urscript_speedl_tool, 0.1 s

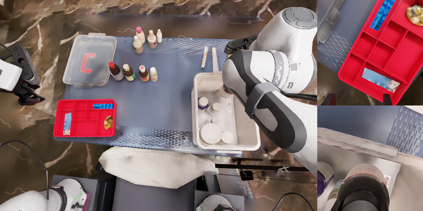R 282 632 251, 3 100 0, 97 -3 23, 41. L -459 548 190, -3 100 1, 49 3 -87, 52. Camera 862, -4 97 25, 100 4 0

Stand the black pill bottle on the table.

speedl(in_tool([0.109, -0.068, -0.232, -0.04, -0.01, -1.37]), a=5) # right
rq_move(252) # right
speedl(in_tool([-0.001, -0.004, -0.004, 0.03, -0.01, 0.04]), a=5) # left
rq_move(104) # left
